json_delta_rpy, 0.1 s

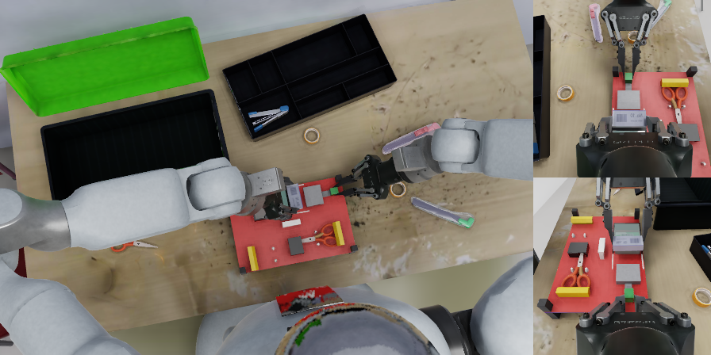R 295 -148 55, 2 68 -73, 100 -2 0, 14. L 296 -53 85, 1 -50 -87, -100 1 -1, 52. Camera 95 49 1343, 20 -4 -98, -21 -98 0

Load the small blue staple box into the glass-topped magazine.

{"right": {"grip": 0.00}, "left": {"position": {"x": 2.3, "y": -1.2, "z": -2.0}, "rotation": {"roll": 0.0, "pitch": -0.3, "yaw": 0.0}, "grip": 0.11}}
